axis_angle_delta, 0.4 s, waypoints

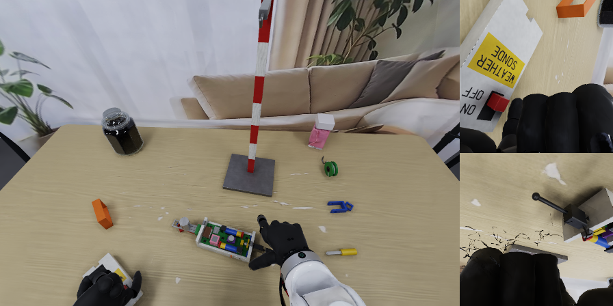R 350 -106 59, 13 49 -86, -96 27 1, 86, tips -28 -85 212, -11 -205 208, -4 -128 129, 4 -129 100, 23 -132 101. L 262 280 48, 31 40 -86, 78 -62 -1, 83, tips -54 102 199, -36 213 197, -21 139 96, -6 135 87, 10 128 81. Camera 161 -12 621, 68 1 -74, 0 -100 -1

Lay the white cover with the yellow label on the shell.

right position: 0.0 0.0 0.0; gripper: 8.8; thumb: 0.0 0.0 0.0; index: 0.0 0.0 0.0
left position: -0.3 -0.4 -0.9; gripper: 7.4; thumb: 0.7 0.6 0.2; index: 0.7 -0.7 0.1
